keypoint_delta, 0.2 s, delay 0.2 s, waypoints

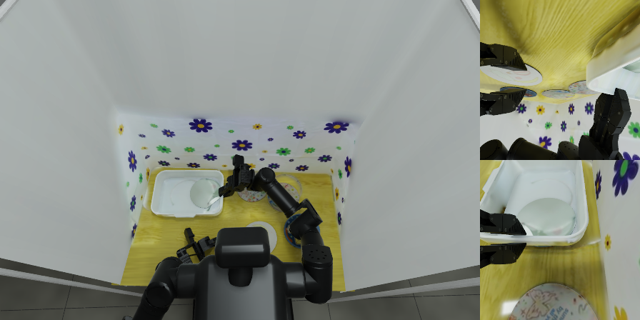R -101 1280 526, -47 88 0, 88 47 0, 14. L -54 1286 322, 80 38 46, 33 -92 18, 35. Camera 1349, -1 87 49, 100 1 0

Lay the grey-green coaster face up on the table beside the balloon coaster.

R500500500507503500493496500 L448453509495468523478505536
